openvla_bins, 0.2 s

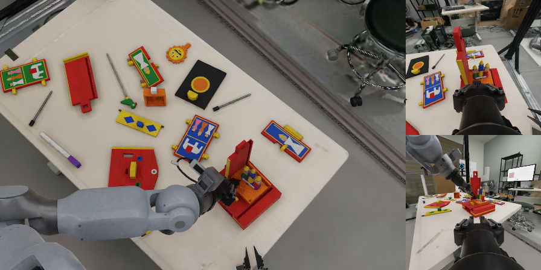R 122 294 1286, -14 -79 59, 99 -12 6, 20. L 96 124 1337, 52 -11 85, 66 68 -32, 0. Camera 1335, 0 -42 -91

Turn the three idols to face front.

128 128 128 128 128 128 54 130 126 129 128 128 128 0
